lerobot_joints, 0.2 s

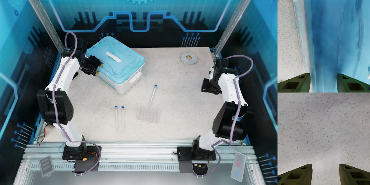R joints -14 90 72 -58 1 0, 318 -389 133, 24 -8 -97, -25 -97 1, 30. L joints -3 103 94 -55 19 -58, 427 228 193, 40 -33 -85, 66 -54 52, 29. Camera -169 0 953, 50 0 -87, 0 -100 0
{"right_j1.pos": -14.4, "right_j2.pos": 89.7, "right_j3.pos": 71.7, "right_j4.pos": -57.8, "right_j5.pos": 1.3, "right_j6.pos": 0.5, "right_grip.pos": 32, "left_j1.pos": -3.2, "left_j2.pos": 102.9, "left_j3.pos": 93.8, "left_j4.pos": -55.2, "left_j5.pos": 18.6, "left_j6.pos": -58.2, "left_grip.pos": 32}

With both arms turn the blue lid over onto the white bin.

{"right_j1.pos": -14.4, "right_j2.pos": 89.7, "right_j3.pos": 71.7, "right_j4.pos": -57.8, "right_j5.pos": 1.3, "right_j6.pos": 0.5, "right_grip.pos": 33, "left_j1.pos": -3.2, "left_j2.pos": 102.6, "left_j3.pos": 91.7, "left_j4.pos": -54.2, "left_j5.pos": 19.8, "left_j6.pos": -58.3, "left_grip.pos": 13}
